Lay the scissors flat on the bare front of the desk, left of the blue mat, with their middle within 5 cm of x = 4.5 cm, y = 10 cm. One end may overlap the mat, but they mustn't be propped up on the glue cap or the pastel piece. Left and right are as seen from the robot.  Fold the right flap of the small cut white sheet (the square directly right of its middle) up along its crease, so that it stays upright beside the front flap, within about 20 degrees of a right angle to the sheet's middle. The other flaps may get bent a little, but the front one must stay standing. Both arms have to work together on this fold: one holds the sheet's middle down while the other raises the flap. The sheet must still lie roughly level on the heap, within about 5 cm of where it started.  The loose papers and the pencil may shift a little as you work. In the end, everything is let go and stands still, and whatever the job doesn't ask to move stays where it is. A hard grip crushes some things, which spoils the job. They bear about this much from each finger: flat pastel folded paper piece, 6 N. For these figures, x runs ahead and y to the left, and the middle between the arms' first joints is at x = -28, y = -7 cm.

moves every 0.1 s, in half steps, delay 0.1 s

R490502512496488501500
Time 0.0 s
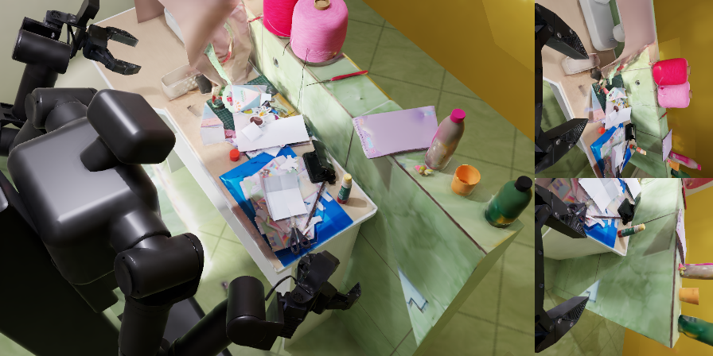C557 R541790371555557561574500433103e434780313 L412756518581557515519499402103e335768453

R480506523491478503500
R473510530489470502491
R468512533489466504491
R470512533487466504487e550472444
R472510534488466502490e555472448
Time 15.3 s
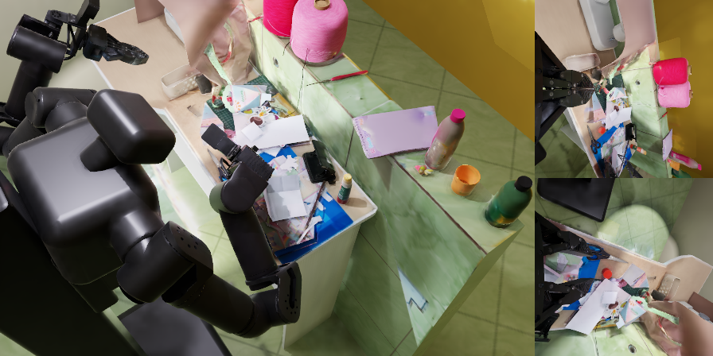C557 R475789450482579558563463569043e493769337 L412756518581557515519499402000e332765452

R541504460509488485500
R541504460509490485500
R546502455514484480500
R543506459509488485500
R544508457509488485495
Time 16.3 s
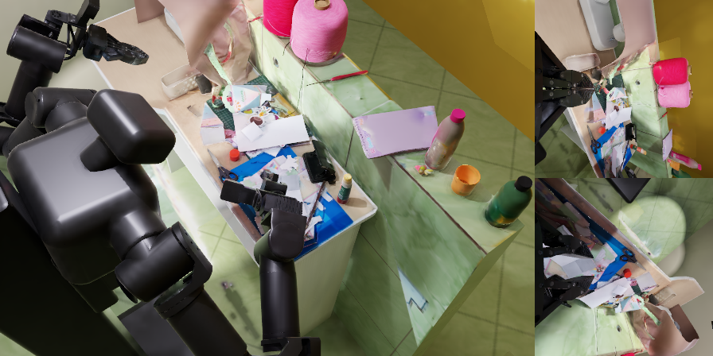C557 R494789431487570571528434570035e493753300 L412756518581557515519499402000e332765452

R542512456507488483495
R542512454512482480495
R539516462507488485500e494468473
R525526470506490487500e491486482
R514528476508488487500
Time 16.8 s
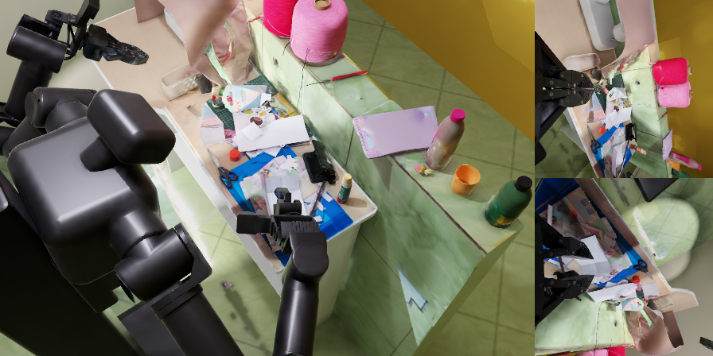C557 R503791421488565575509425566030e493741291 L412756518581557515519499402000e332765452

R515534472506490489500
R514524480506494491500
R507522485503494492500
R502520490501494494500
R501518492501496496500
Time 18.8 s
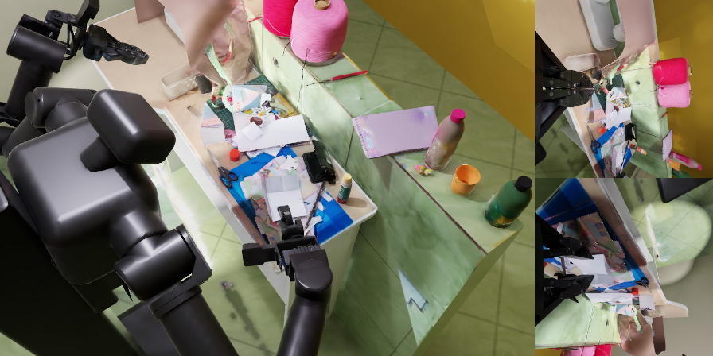C557 R506801416488560579491420559030e491740288 L412756518581557515519499402000e332765452

L502500498e502502500
L511502498498502498500e508506503
L525506496497506493500e515512507
L539510496495510491500e520516512
L550512494493514491500e528520517
L562514490494518489500e535522520
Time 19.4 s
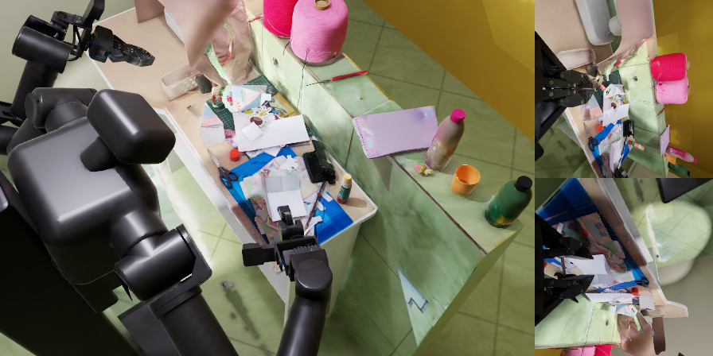C557 R506801416488560579491420559030e491740288 L417758517583554510514497401000e335767453

L575514486492520487500e543524523
L586516482492522487500e548526526
L597514476492526485500e556526530
L607514465492530485500e562526531
L614512458492532487500e567524534
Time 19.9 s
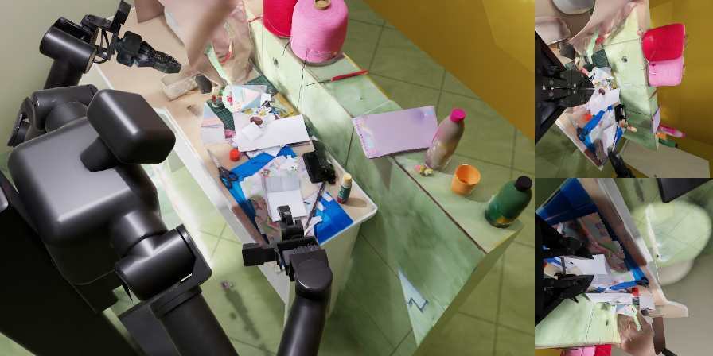C557 R506801416488560579491420559030e491740288 L438762512589545489493490401000e346773459

L620510447494534487500e571520536
L624508438496538489500e573516537
L624508428498540489500e577512537
L623506417501540492500e579508536
L619508406503542494500e581502534
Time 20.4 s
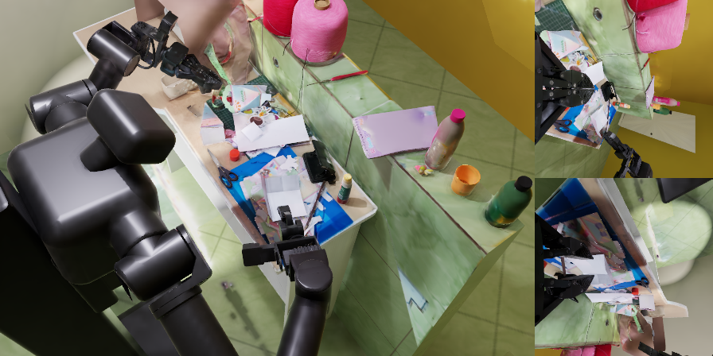C557 R506801416488560579491420559030e491740288 L467766498584536460462488408000e363777468

L613506397505544495500e581498534
L603510394509544497500e580492534
L592516390512544500500e578488531
L580522388516544501500e576482531
L569526390518542503500e572478528
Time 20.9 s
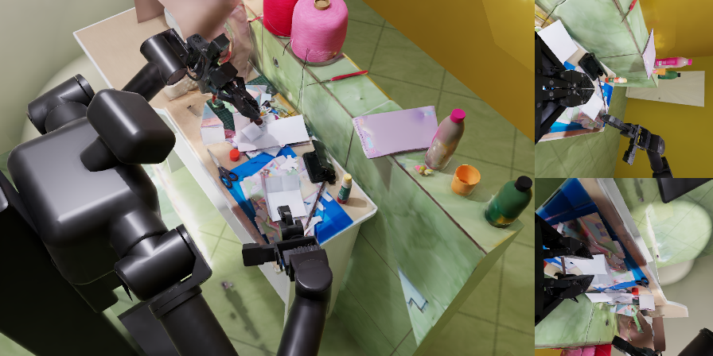C557 R506801416488560579491420559030e491740288 L492771471565539435431495428000e382775475

L556534398519540505500e568476528
L542538406521538506500e565472525
L530544416523536506500e559472522
L520550426523534506500e555470521
L512552439523532508500e552468519
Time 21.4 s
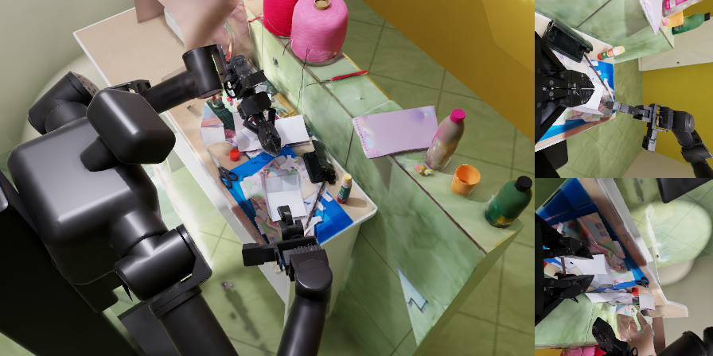C557 R506801416488560579491420559030e491740288 L503781447539554425411501455000e398770481

L506554454525528508500e546468518
L502550466525526508500e542470515
L496548477523524508500e536472514
L494544485519520505500e529474511
L495538491517516505500e523478510
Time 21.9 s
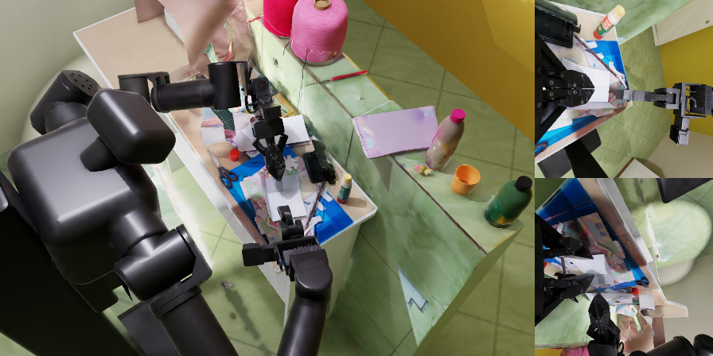C557 R506801416488560579491420559030e491740288 L503795437517570431403501477000e407763485

L496532499515512505500e519482507
L496522501512508504500e513486506
L498512500506504503500e508492503
Le504496501
hold
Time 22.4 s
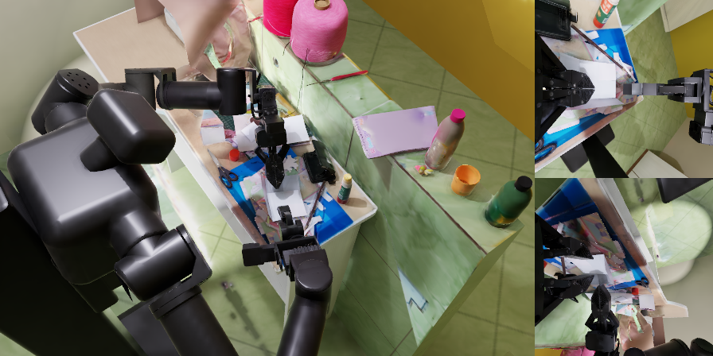C557 R506801416488560579491420559030e491740288 L502801437510576436401500484000e411760486

hold
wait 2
R500506502 L501506496
R500510502 L501514492
R498510502 L502518490
R498508502 L500518490
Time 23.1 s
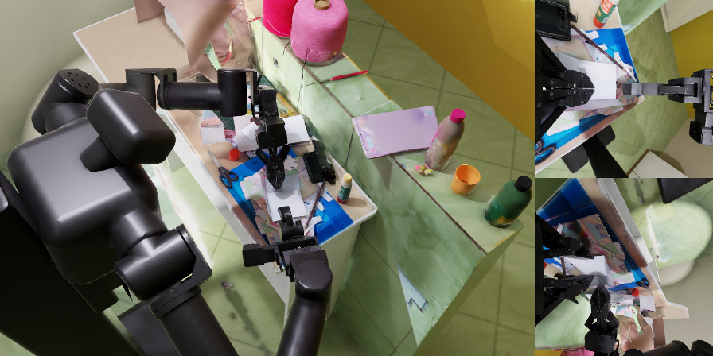C557 R506802415489560579491420559030e491741288 L503802436510577437401500485000e411760486

R497508504500498502500 L499516492
R497508504 L499514494
R499504504 L499510496
R500504502 L501508496
R498504502 L501510496e499496506
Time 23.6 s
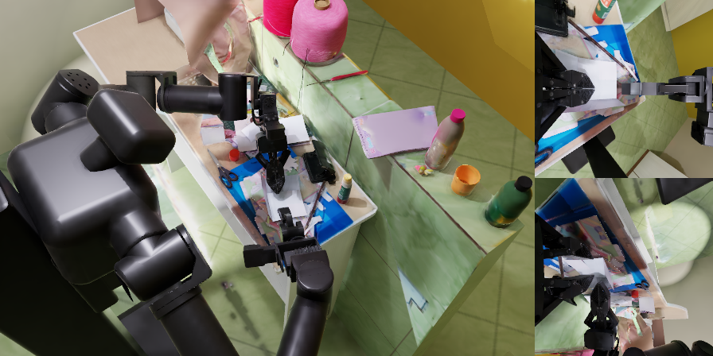C557 R506804416488560579491420560030e491742289 L503805435510577437401500485000e411761485

R497504504 L501512496e497496506
R497504504 L500510500
R499506504 L500508500
R500504502 L500508500
R498502502 L500508500
